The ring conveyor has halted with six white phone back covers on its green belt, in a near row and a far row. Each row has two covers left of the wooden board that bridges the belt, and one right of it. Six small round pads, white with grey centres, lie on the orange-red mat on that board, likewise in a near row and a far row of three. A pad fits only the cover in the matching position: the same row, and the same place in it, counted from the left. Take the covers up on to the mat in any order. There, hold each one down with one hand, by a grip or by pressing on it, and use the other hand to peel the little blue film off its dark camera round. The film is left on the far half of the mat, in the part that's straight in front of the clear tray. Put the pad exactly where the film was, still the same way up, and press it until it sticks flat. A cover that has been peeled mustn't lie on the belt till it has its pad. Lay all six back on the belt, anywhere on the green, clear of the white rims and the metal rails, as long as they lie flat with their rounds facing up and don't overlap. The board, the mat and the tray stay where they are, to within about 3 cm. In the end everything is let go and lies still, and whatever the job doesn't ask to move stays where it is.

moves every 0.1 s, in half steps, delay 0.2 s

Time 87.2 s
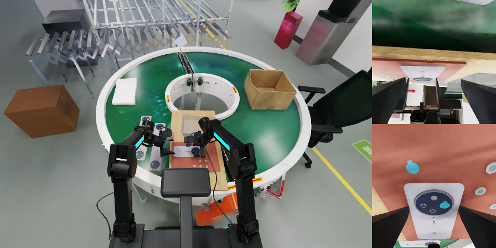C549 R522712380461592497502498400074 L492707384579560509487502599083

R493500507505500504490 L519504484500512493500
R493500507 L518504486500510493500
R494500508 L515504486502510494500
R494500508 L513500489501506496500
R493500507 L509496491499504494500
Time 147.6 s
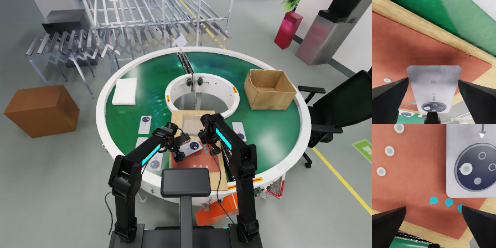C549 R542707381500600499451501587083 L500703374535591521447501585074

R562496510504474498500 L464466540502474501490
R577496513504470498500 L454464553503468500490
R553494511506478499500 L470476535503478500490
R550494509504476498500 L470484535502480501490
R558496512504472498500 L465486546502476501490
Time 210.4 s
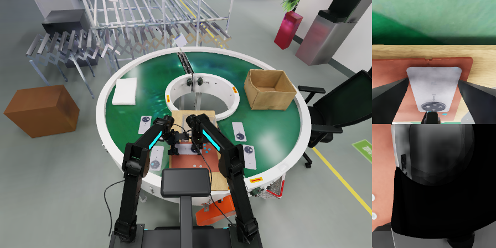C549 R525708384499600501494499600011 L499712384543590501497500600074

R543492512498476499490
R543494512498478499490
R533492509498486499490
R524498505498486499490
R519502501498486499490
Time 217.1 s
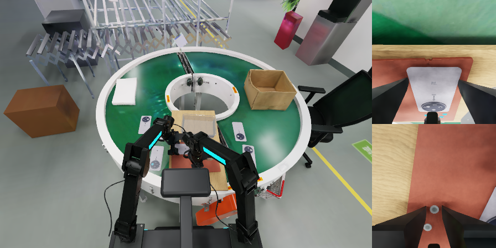C549 R521712358500600501472499596023 L499712384543590501497500600074

R500502497497500500489
R500482503497500500489
R500464510
R502460536
R502470558
R506480563
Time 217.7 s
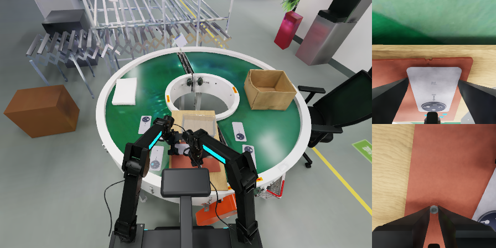C549 R520708360500600500473500596012 L499712384543590501497500600074

R504484542
R502494531
R501502530
R499506532
R500502527
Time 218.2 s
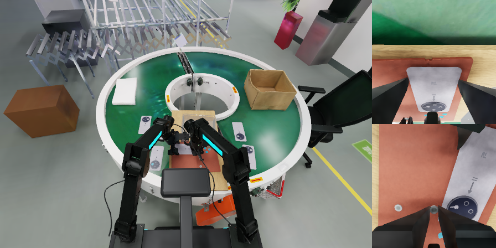C549 R522706372501600500474500596012 L499712384543590501497500600074

R499500519
R498500516
R497500515
R498500513
R498498513
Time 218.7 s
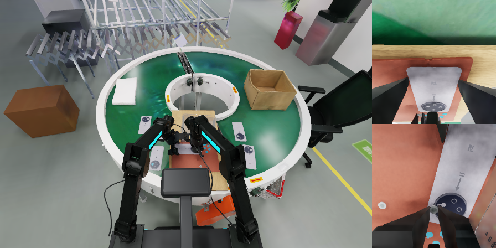C549 R522708379501600500473501596012 L499712384543590501497500600074

R498498513
R497498508
R498498503
R497496500
R497496500
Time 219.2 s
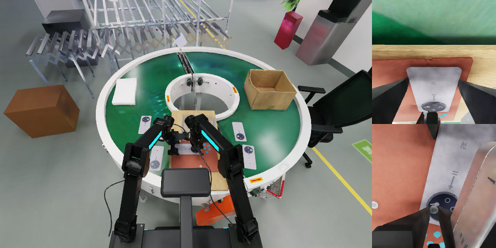C549 R522708381501600499473501596012 L499712384543590501497500600074

R497496500
R497496500
R497496500
R497496500
hold
hold
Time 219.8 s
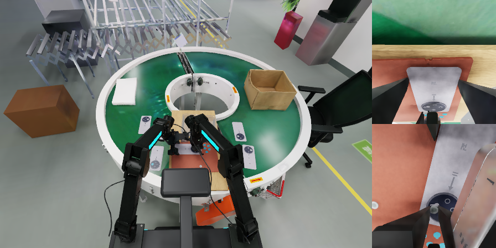C549 R522708381500600499473501596012 L499712384543590501497500600074

hold
R500504500
R500510503
R500516503
R500512503
R499512502
R499514502
R500512500
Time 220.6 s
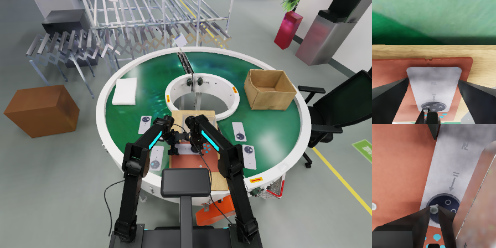C549 R522710381500600499472501596012 L499712384543590501497500600074

R500508500
R500504500
R500504500
R500504500
R500504500
hold
R502504501
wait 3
R500504500503500500514
R500502500503500500509
R500502503501500498506
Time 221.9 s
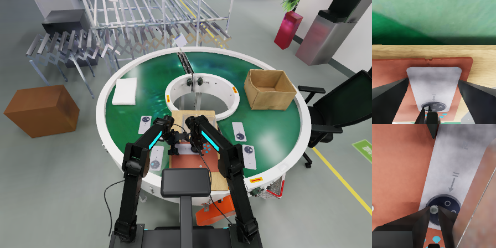C549 R522711381500600499473501596012 L499712384543590501497500600074

R500502507
R500488507
R498472506
R500474503
R502484494
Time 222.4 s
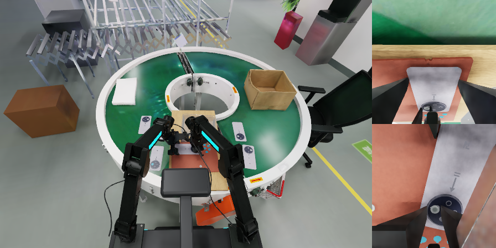C549 R522710382500600500473500596020 L499712384543590501497500600074

R501492491
R503492492
R502492494
R502492494
R501494496
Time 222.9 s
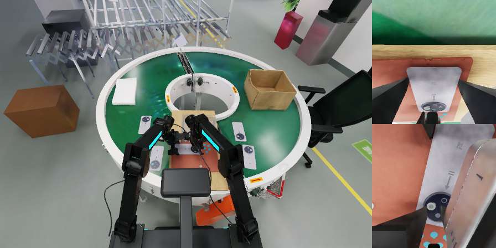C549 R522708382500600501473499596020 L499712384543590501497500600074

R501496496
hold
hold
hold
R500498500500500500485
R500498500500500500485
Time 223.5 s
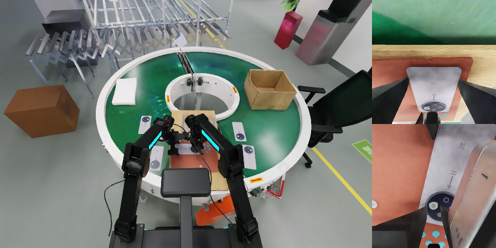C549 R522708382500600500473500596020 L499712384543590501497500600074

R500506500500500500494
R500512500
R499516502
R499512504
R499512504
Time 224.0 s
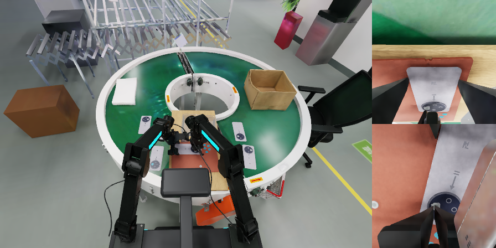C549 R523709381501600499473501596001 L499712384543590501497500600074

R500514503
R500510503502500501505
R500510503
R500510503
R499510504
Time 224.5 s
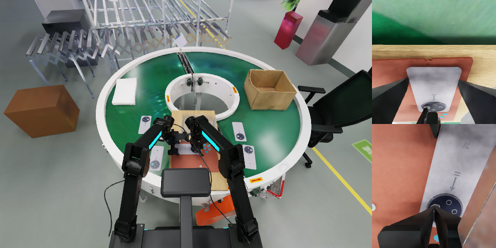C549 R523710381500600500473500596001 L499712384543590501497500600074

R498510503
R500510503
R500508503
R498508503
R498494503500500500518
R498480503500500500518
R519460504500500500510 L499482502
R544442497 L499462502
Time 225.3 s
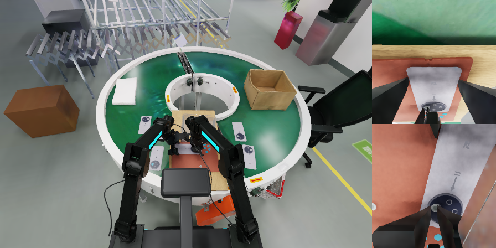C549 R522710381500600500473500596013 L499712384543590501497500600074

R566452493 L492446497497488500490
R575466495 L488440489496476499490
R561482494 L485446489495474496490
R558488498 L475450494497470498490
R564488499 L463454493495468496490
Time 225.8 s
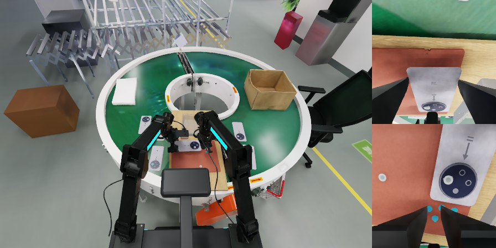C549 R535703382501600499474501597019 L497704385541591506489498599074

R557488499 L465458494497470498490
R530490499 L455462495498468496490
R504490498 L443466494498462496490
R494490498 L431470497500456497490
R497490498 L430476499500456497490
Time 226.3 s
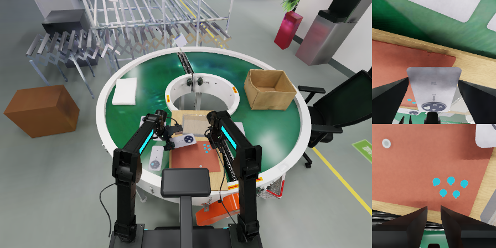C549 R547702382501600499474501597019 L488697385538591515465499594074

R497490498 L432484498500456497490
R497490498 L432488498500456497490
R497492498 L431492500501456496490
R498496499 L431496500502456497490
L431504500502456497490
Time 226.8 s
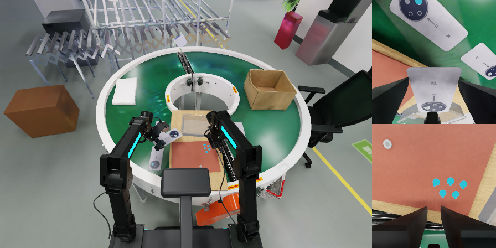C549 R546701382501600500473501596019 L472696384531592526437500578074

L433508501502456497490
L436514501502456497490
L437516502502456497490
L443524504504456498490
L446530503504456498490
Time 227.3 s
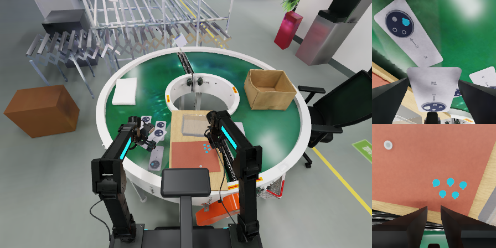C549 R546701382500600500473500596019 L454701384519592535412500548074

L455534505504458498490
L461536506504460498490
L474536506504464498490
L482536504501466498490
L488530506503472500490
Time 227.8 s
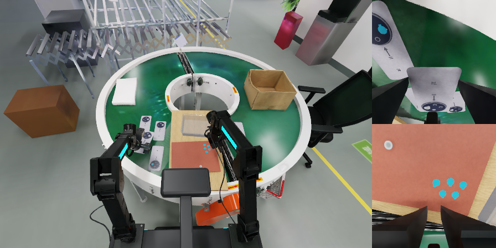C549 R546701381500600500473500596019 L443712383506592540401499517074

L495526506504476498490
L498520506504486498490
L498516506504494498490
L499506504
L499504504
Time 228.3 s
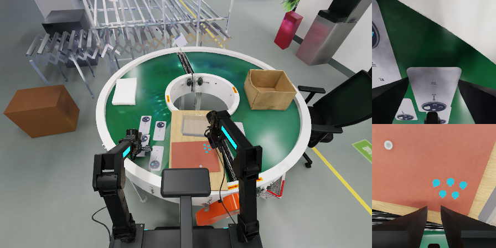C549 R546701381500600500473500596019 L441722384499591541400500499074

L499506504
L500504503
L500504503
L500504503
L500506503
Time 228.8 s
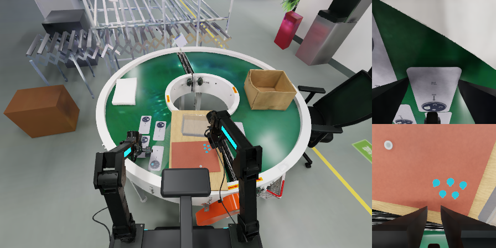C549 R546701381500600500473500596019 L441725384499591541400500499074

L500504503
hold
hold
hold
hold
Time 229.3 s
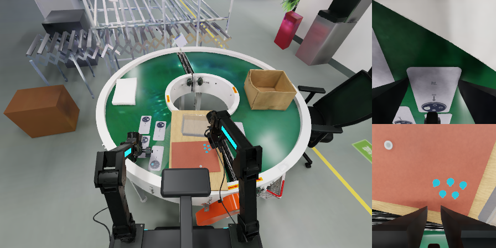C549 R546701381500600500473500596019 L441727384499591542400500499074

L501498498498498499514
L501498498498498499511
L503480500497500500508
L504462501494500501500
L532460511484502501500
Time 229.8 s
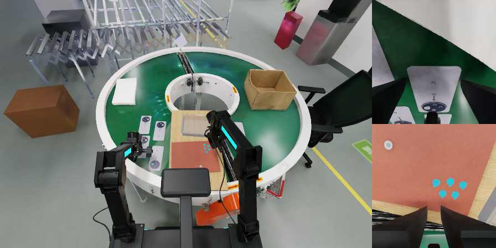C549 R546701381500600500473500596019 L441726384499591541400500498082

L557470516473502500500
L557488506471502499500
L556502498468500499500
L551504505467498501500
L550504506472500502500
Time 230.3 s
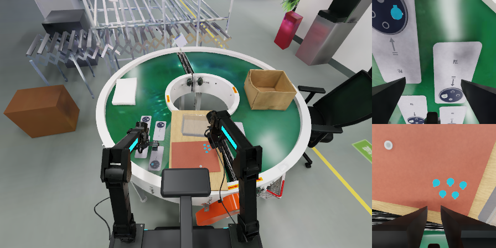C549 R546701381500600500473500596019 L451719389500596528400500501083

L534504497479500502500
L521510495482500502500
L518514498484500501500
L518516498487500501500
L517512497488500499500
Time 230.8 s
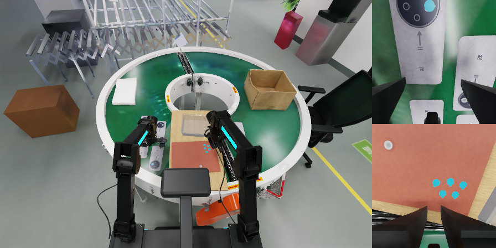C549 R546701381500600500473500596019 L460720391500599512400500502083

L514510498490500500500
L512510497490500500500
L514510498490500500500
L514510498491500499500
L512508497493500500500
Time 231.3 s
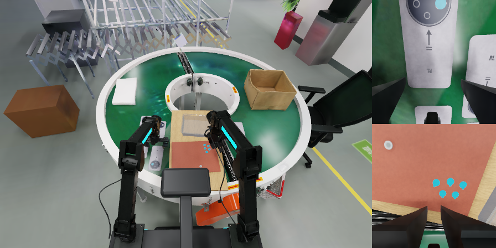C549 R546701381500600500473500596019 L464723392499600505400499502083

L508506496
L504502495
L501502496
hold
hold
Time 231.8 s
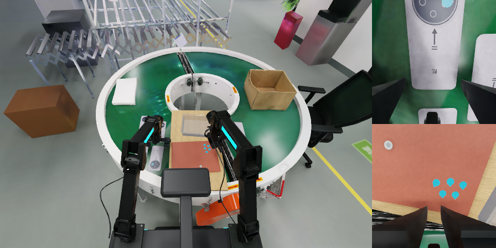C549 R546701381500600500473500596019 L465724393499600502400499502083

L501502496
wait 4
L500506500
L500512500
L500516500
L499510504
L501508506
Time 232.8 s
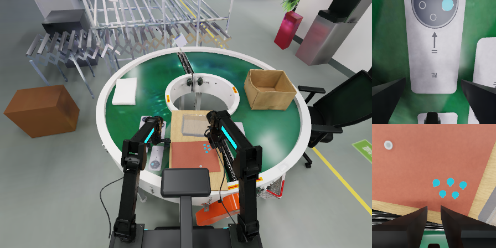C549 R546701381500600500473500596019 L465726392499600500400499502083

L502510504
L500508503
L499506504
L501504506
L501504506
L501504506
L501504506
L501504506
L501504506
L501504506503500500475
L501504506503500500475
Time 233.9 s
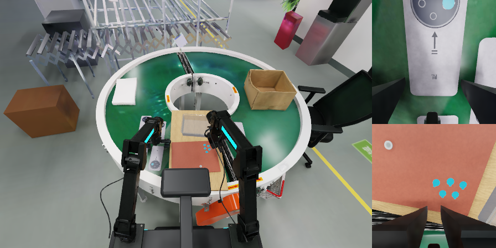C549 R546701381500600500473500596019 L465727392499600500400499502083

L499504504502500501486
L499504504502500501486
L499482504502500501486
L500460503
L500432497500494500490
L497412493497486500490
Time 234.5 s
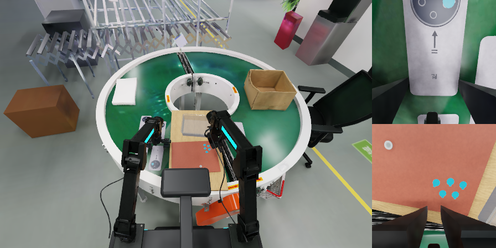C549 R546701381500600500473500596019 L466726393500600501400500502074

L502420494499472502490
L504442488497462500490
L512460484497456500490
L518462486497454500490
L524462488500452500490
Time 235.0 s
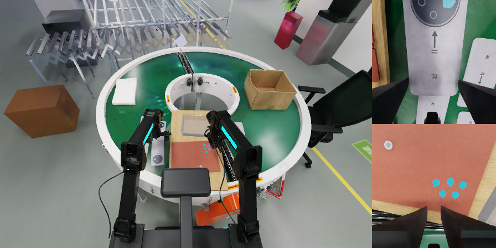C549 R546701381500600500473500596019 L467712393500600502401500484074

L524464488500452500490
L527470487499452502490
L529470487499452502490
L530476485497452500490
L529482484497452500490
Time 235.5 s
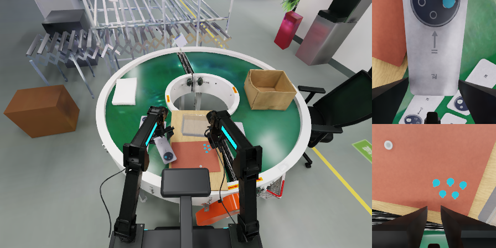C549 R546701381500600500473500596019 L474705391500600502414501450074

L529488484496452502490
L530488485499452502490
L532490483499452502490
L530490485499452502490
L531492488499452502490
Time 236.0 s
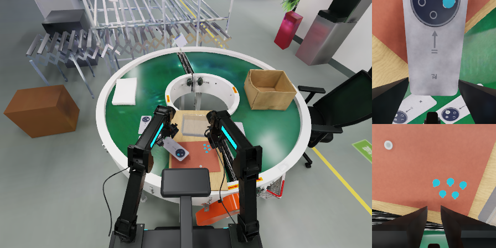C549 R546701381500600500473500596019 L483702389500600501438501422074

L529498487498452503490
L529504484498452503490
L529506484498452503490
L525510489500452503490
L521516491500454503490
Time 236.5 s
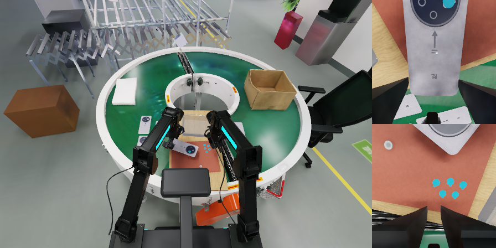C549 R546701381500600500473500596019 L492702386500600501470500405074

L512520494500458503490
L504518498500462503490
L497508500500476503490
L494506501502490504490
L494510498
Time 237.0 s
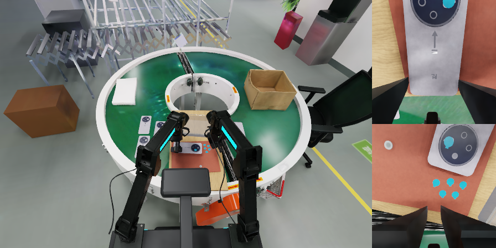C549 R546701381500600500473500596019 L497708385499600500501500400074

L494506498
L494502501
L493502500
L493498500
L494496501
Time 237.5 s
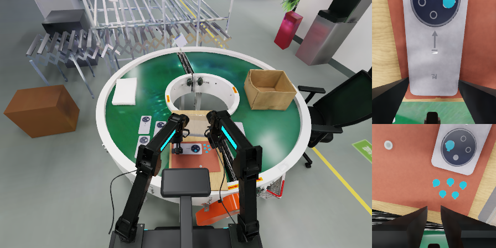C549 R546701381500600500473500596019 L497712385499600499504499400074

L494500501
L493500500
L493498500
L494496501
L493496503
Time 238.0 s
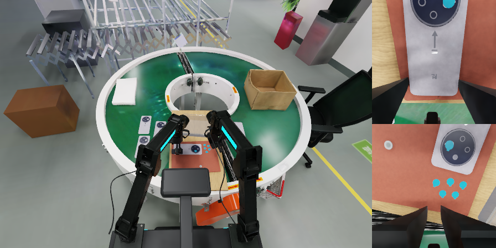C549 R546701381500600500473500596019 L497712385499600500504500400074

L494498501
L493498500
L493498500
L494498501
L494498501
L494500501
L494500501
L494500501
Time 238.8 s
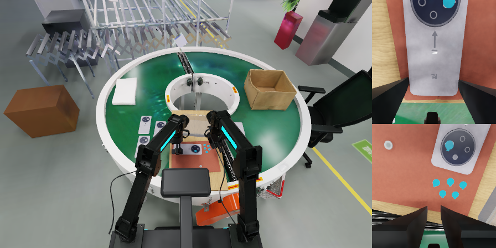C549 R546701381500600500473500596019 L497712385499600500504500400074

L494500501
L496500499
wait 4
L497500500500498500514
L497500500500498500511
L500500500500500497508
L507500497
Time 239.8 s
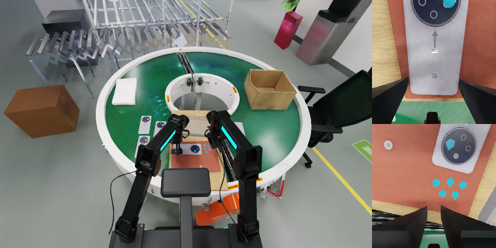C549 R546701381500600500473500596019 L497712385498600501504501400075

L512490497498502482500
L515480496499502467500
L517474500500502458500
L520472507504502456500
L523474506503502455500
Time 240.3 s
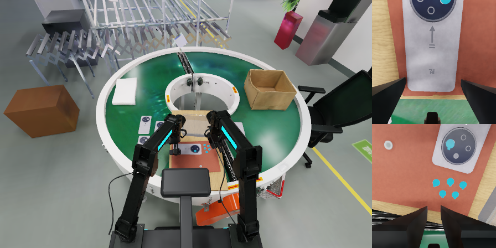C549 R546701381500600500473500596019 L495712384504600499505499400083

L524476505502502457500
L524474505504502456500
L524474505504504456500
L520478507522546469500
L516486504543584484500
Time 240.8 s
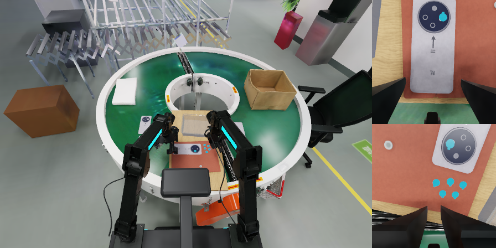C549 R546701381500600500473500596019 L496707384533594499506497400083

L516490502556606494500
L515490503560612496500
L514488505560614496500
L512490504560614496500
L512494501560614496500
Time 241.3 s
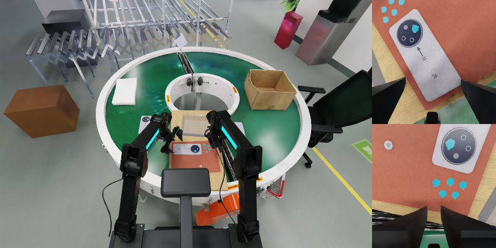C549 R546701381500600500473500596019 L497706384543590500451524416083

L512496501558614498500
L513494502560616496500
L513494502560616496500
L512496501560614496500
L513496502560614496500
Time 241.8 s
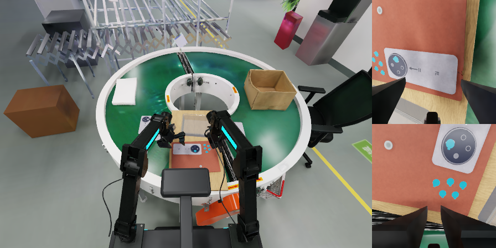C549 R546701381500600500473500596019 L497705384543590501410543509083

R480500500500506500500 L514492505560614496500
R458500500500510500500 L515488506561616494500
R437502499500518500500 L515490503553602494500
R429508496497522500500 L514492501543586494500
R435508498497524500500 L515492503536570494500
